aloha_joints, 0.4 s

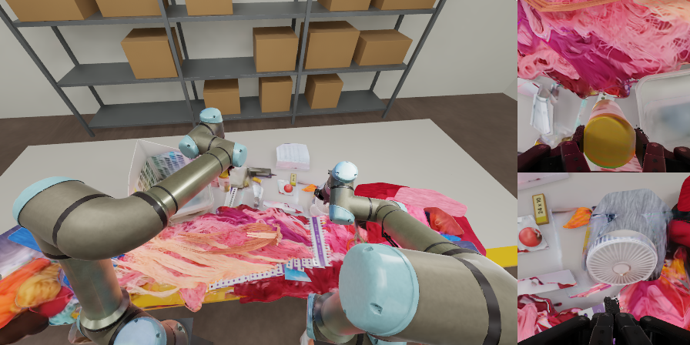R joints 76 -93 131 -145 -91 191, 475 -314 217, 27 -9 -96, -41 -91 -3, 1. L joints 62 -70 86 -107 -90 -33, 612 151 288, 0 0 -100, -9 100 0, 53. Camera -49 15 1033, 66 -3 -75, -5 -100 0
[1.079, -1.221, 1.501, -1.864, -1.577, -0.574, 0.61, 1.327, -1.615, 2.286, -2.536, -1.588, 3.338, 0.01]

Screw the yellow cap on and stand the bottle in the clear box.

[1.285, -1.272, 1.577, -1.890, -1.578, -0.367, 0.15, 1.320, -1.589, 2.230, -2.415, -1.616, 3.382, 0.00]
